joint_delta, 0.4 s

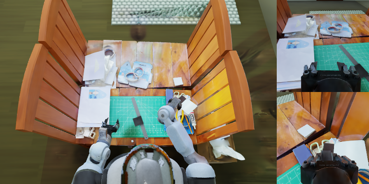R joints -54 74 4 101 64 -22 80, 498 -266 55, 52 -42 -74, -62 -78 0, 30. L joints 97 -69 -22 -134 -24 42 -17, 351 178 126, 74 -12 -66, -14 -99 3, 62. Camera 40 24 1360, 37 -1 -93, -1 -100 0

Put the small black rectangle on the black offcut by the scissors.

R524497518442503515471496 L360536681547343502234489
